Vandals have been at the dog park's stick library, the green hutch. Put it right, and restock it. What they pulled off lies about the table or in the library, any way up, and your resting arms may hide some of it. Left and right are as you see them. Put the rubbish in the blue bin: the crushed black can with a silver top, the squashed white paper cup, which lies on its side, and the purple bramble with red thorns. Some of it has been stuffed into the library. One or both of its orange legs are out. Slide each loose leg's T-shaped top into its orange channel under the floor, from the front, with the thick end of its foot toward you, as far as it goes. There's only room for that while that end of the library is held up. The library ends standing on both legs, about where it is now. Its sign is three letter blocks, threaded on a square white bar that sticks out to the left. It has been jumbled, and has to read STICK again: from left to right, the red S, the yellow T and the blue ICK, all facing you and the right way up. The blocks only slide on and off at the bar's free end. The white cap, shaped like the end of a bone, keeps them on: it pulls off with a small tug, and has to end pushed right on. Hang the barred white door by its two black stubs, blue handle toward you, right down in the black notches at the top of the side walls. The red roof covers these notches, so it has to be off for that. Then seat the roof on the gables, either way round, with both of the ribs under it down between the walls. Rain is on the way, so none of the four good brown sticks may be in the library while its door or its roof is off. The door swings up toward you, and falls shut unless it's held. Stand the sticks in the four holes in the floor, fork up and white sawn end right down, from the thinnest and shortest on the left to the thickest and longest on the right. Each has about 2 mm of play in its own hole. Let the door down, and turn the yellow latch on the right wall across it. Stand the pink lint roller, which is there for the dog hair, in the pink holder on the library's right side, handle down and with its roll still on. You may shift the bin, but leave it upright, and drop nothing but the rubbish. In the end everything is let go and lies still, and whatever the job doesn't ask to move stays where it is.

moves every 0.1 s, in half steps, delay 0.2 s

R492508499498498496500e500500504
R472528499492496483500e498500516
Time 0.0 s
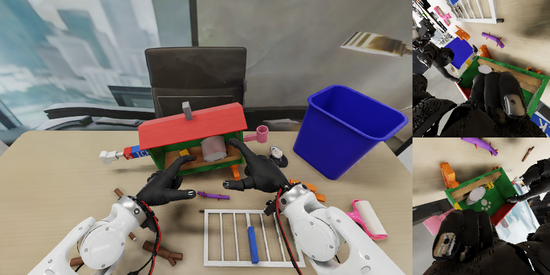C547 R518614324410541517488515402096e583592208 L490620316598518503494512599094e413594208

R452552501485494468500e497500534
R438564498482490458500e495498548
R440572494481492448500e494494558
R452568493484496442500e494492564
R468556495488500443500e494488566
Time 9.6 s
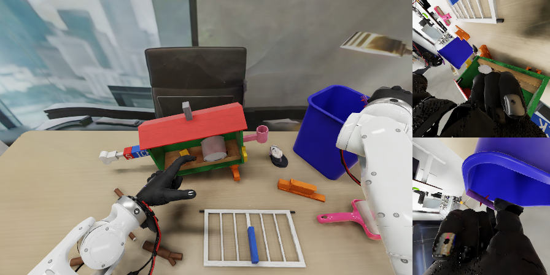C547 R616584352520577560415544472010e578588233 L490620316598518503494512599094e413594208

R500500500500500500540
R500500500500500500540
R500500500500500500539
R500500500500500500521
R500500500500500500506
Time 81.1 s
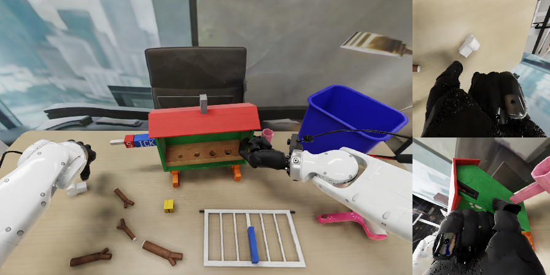C547 R535614352491525596600500510005e600564243 L402628339486598489461504592037e404583233

L551412557511518473500
L529444535508510485500
L503480512
hold
hold
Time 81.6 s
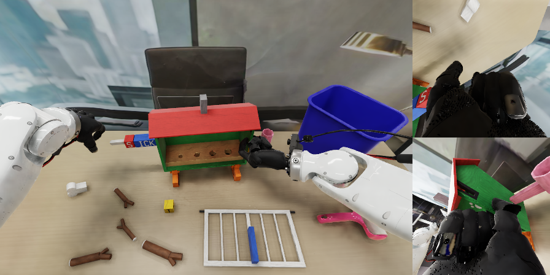C547 R535614352491525596600500510005e600564243 L411613349501600497473503596037e406581239

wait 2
L553486509504510484500e517508508
L652452525512528459500e548520519
L672434527517532453500e556522520
L589456515511518475500e529510511
L514486503505502494500
L498496502
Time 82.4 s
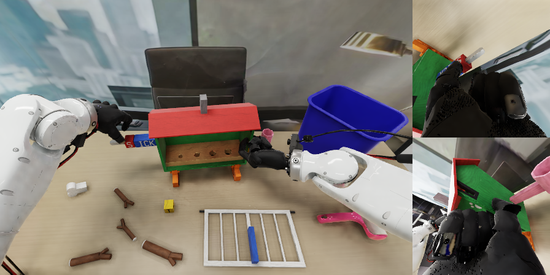C547 R535614352491525596600500510005e600564243 L437605353525597501490501600037e413583242

hold
hold
hold
L502520500500500500516
L506542503498500500516
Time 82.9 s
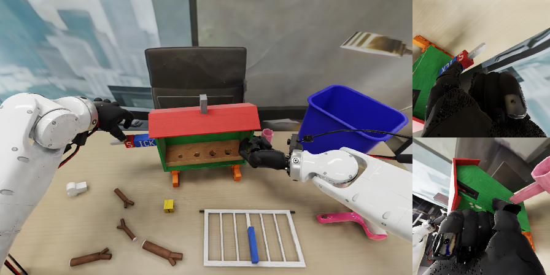C547 R535614352491525596600500510005e600564243 L437604353525597502490500599037e413584242

L508556499496500500507
L510552499
L508536497498500500486
L506522497498500500486
L504510498500500500460
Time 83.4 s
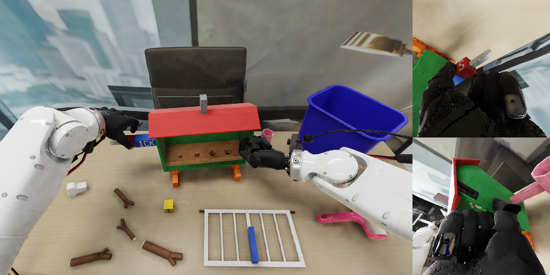C547 R535614352491525596600500510005e600564243 L438614353525597502490501599047e414585240

L502506498500502500462
L502504498500502500479
L500504498500500500479
L500504498498500500479
L480504496
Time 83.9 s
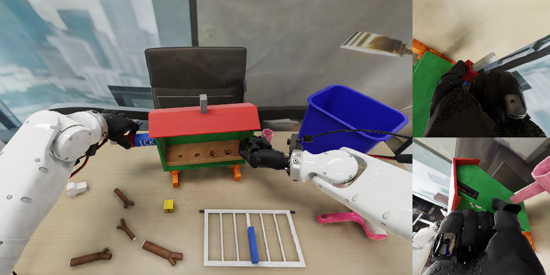C547 R535614352490525596600500510005e600564243 L438615354526597502490500599026e414585240

L458504494
L440504494
L440502494
L462502494
L468502497
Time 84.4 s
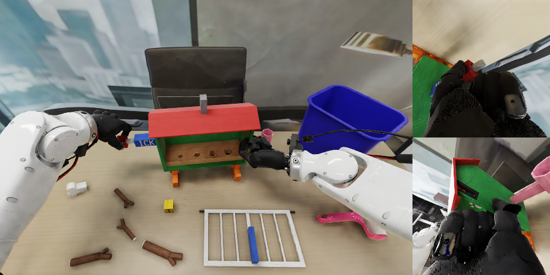C547 R535614352490525596600500510005e600564243 L430615353526597502491501600026e411584239

L466502497
L458502496
L474502497
L480502498
L480502498
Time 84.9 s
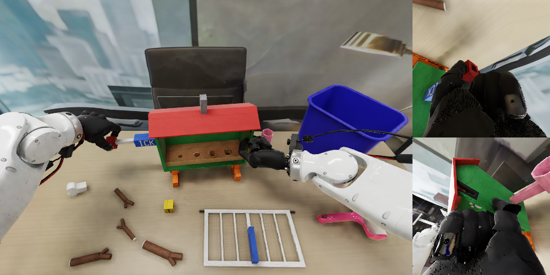C547 R535614352490525596600500510005e600564243 L423615352526597502491501600026e408583238

L476502498
L478502496
L482502496
L484500498
L486498501
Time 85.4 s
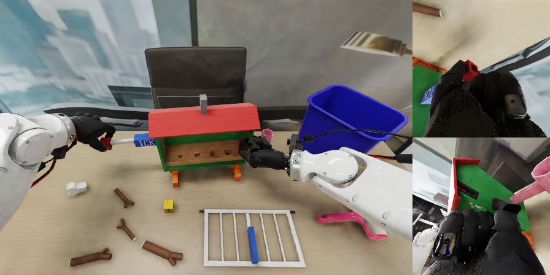C547 R535614352490525596600500510005e600564243 L419616351525597501490501600026e406582237

L492498501
L498496502
L500496502
L500496502
L500496502
L500496502
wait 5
L498512504500496498490e500500500
L488546515499484494490e500498502
L472590519495470491490e501496506
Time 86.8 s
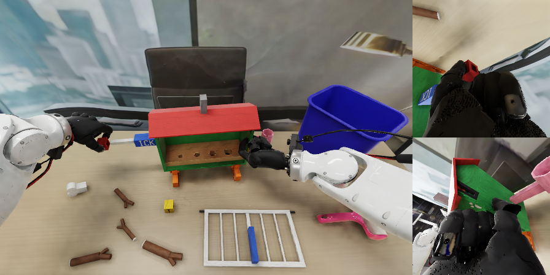C547 R535614352490525596600500510005e600564243 L417616352526596502489501599026e406582237

L450618515494462495490e501496508
L429620505496458504490e501494510
L422604494497464508490e499494508
L445568491497478508490e499496506
L475530493497492506490e502498504
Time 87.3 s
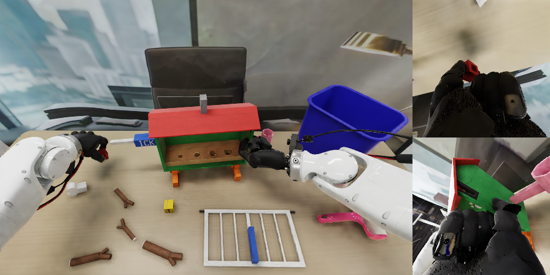C547 R535614352490525596600500510005e600564243 L403640356526596511457501590026e406581239

L496506500
hold
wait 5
L502520498
L500536500
L500534498
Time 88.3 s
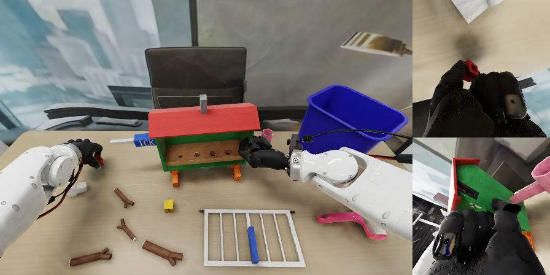C547 R535614352490525596600500510005e600564243 L400644355524596512454500589026e406581239

L500520498
L500508500500498500514
L500504500498500500511
L500500500500500500507
hold
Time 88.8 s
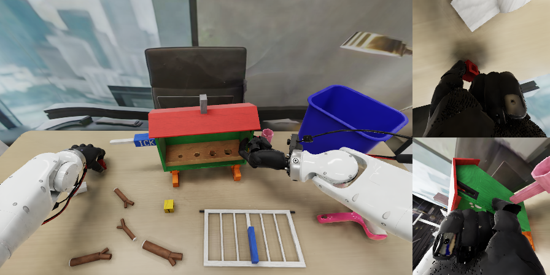C547 R535614352490525596600500510005e600564243 L400650355524597511454501589029e408581241

hold
hold
L498500500500500500515
L498500500500500500515
L498500500500500500507
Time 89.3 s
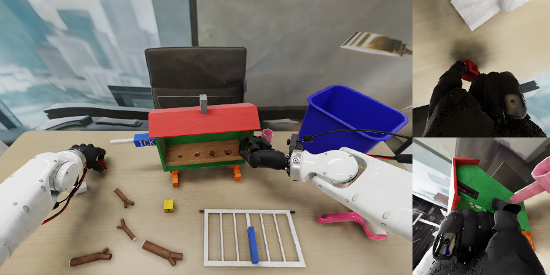C547 R535614352490525596600500510005e600564243 L400650355524597511454501589037e408581241

hold
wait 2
L496478500
L492456497
L490442497
L490444497
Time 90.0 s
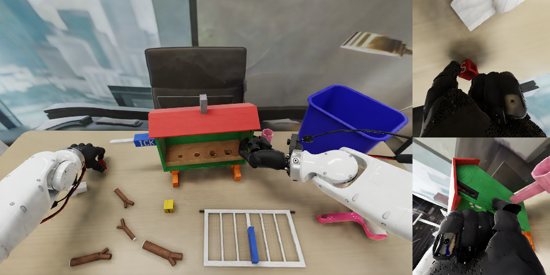C547 R535614352490525596600500510005e600564243 L399645355524597511454502589043e407581240

L496468500
L500490500
L502502498
hold
hold
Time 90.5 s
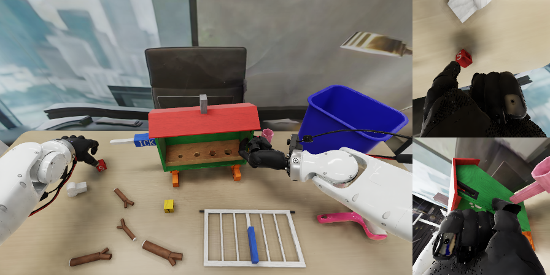C547 R535614352490525596600500510005e600564243 L398638354524597511454501589043e403580236

L514502497502502498500e499502494
L551506489509510493500e492508477
L601512470515520487500e484512454
L646522442516528479500e478514436
L682526409515534471500e475510425
L699522377511532465500e474506419
L695516352506528460500e474500419
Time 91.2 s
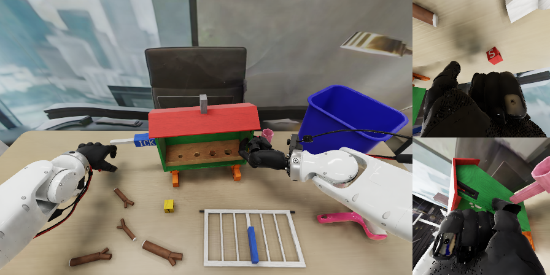C547 R535614352490525596600500510005e600564243 L426640345542589519470494595043e399582226

L671508350500524460500e477494429
L629500370495516467500e481490446
L577496415496508480500e489492467
L532498463499504492500e495496485
L507500493
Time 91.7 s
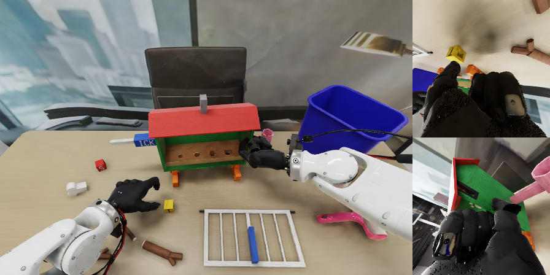C547 R535614352490525596600500510005e600564243 L463640314569571511485500599043e394581211

hold
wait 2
L512518503500510500510
L522536506500522500510
L523544508500514500505
L521540508500504500500
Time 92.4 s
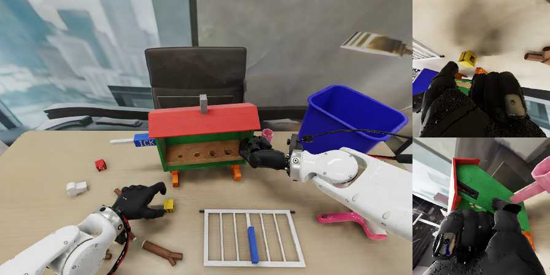C547 R535614352490525596600500510005e600564243 L467644313571571505493500600052e395582211

L520528502498502500486
L510516501500502500486
L504506502500500500460
L502502500500500500462
L502474500500500500478
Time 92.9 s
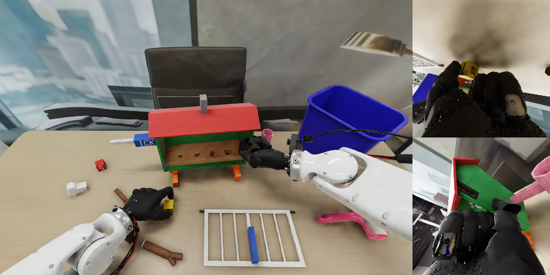C547 R535614352490525596600500510005e600564243 L470650314571571504495500600026e398585215

L500450500500500500478
L492432495502500500478
L487430489
L471428471
L456424457
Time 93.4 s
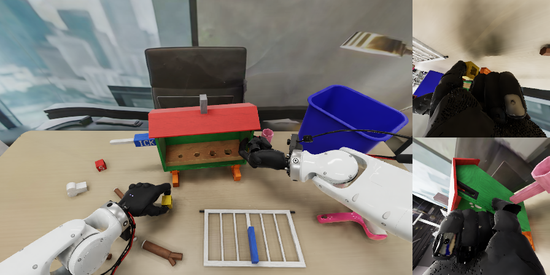C547 R535614352490525596600500510005e600564243 L468638313570571504495500600026e393579212

L449426451
L451426451500498500490
L451428451
L453428449
L473458469
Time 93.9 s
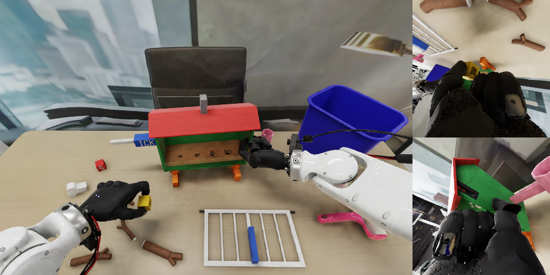C547 R535614352490525596600500510005e600564243 L456619302571570505493500600026e380562205

L493490487
L500502496
hold
hold
L495498508e502504500
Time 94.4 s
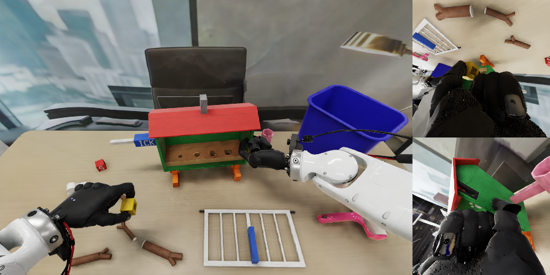C547 R535614352490525596600500510005e600564243 L453614298571571504494500600026e374549205

L481498530504498502490e504514500
L458498560508496505490e510530503
L437496584510494505490e515544508
L420492603512492505490e521554514
L408488614512492505490e526560525
L404488617508490505490e533564535
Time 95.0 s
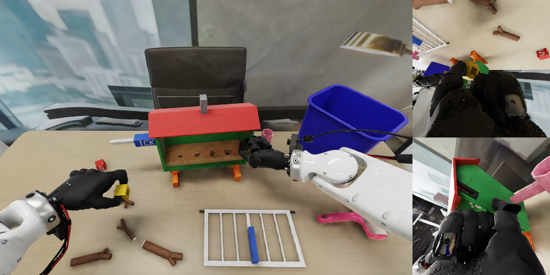C547 R535614352490525596600500510005e600564243 L441614313568573510492494600026e377557207

L406488613506490503490e539564548
L415488604502492500490e544560559
L429494591498494498490e548552567
L446498581497496494490e549542571
L467504567495500493490e547530571
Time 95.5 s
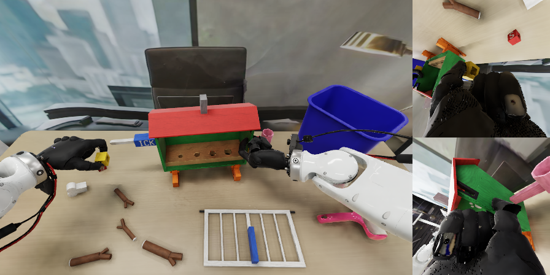C547 R535614352490525596600500510005e600564243 L420613338566574514487492599026e387571218

L485504553493502493490e544520567
L498502542493504493490e539512558
L503502530494504495490e530506545
L504500519e517502528
L501498508e507500511
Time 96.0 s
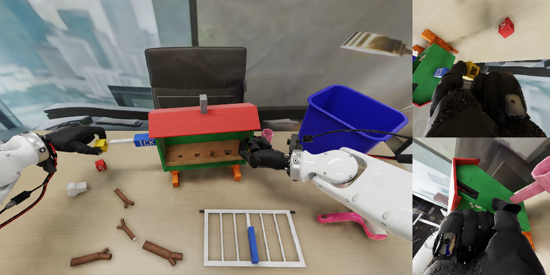C547 R535614352490525596600500510005e600564243 L417615350569572507490500600026e396577232

hold
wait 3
L506500503500502498490
L512498503
L514498503
L516500502
